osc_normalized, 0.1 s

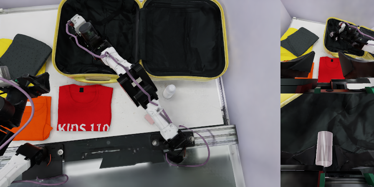R 543 74 36, 67 54 -52, 63 -78 0, 68. L 294 207 254, 96 -7 -28, -1 -97 23, 91. Camera 66 -159 885, 20 -2 -98, -10 -100 0

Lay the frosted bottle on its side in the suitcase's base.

[-0.016, -0.014, 0.042, -0.023, 0.020, 0.014, -0.50, 0.000, 0.000, 0.000, 0.000, 0.000, 0.000, -1.00]
